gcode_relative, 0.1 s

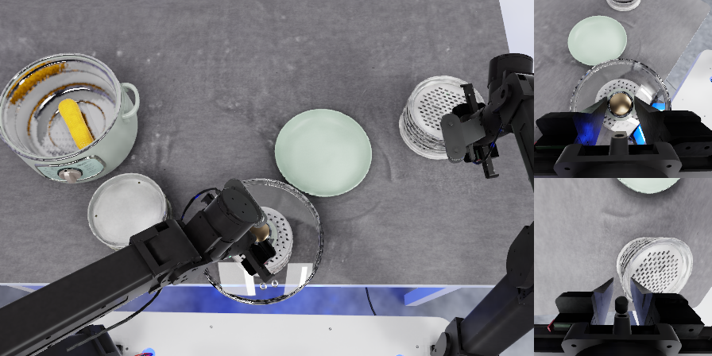R 392 -359 91, 21 4 -98, 96 16 21, 29. L 209 25 115, 35 -45 -82, -80 -60 -1, 48. Camera -1 -3 884, 37 2 -93, 0 -100 -2

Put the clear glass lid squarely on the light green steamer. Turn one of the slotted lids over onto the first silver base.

T1 G91 G1 X0.5 Y-0.1 Z0.6 A0.0 B0.0 C0.0 S1.2
T2 G91 G1 X-0.2 Y0.6 Z12.0 A0.0 B0.0 C0.0 S25.0
